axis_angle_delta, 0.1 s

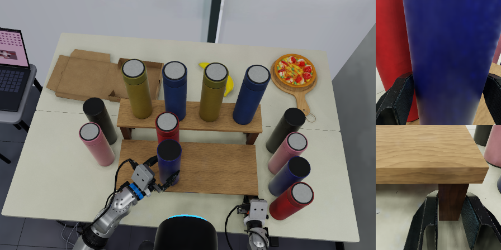R 256 -206 23, 96 0 -29, 0 -100 0, 20. L 288 58 188, 71 -71 -4, -71 -71 1, 63. Camera -10 11 1029, 45 0 -89, 4 -100 2

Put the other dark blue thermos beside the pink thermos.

right position: 0.0 0.0 0.0; rotation: 0.49 0.53 -0.69 0.1; gripper: 0.0
left position: 0.0 0.0 2.1; rotation: -0.36 -0.93 -0.03 1.7; gripper: 2.2
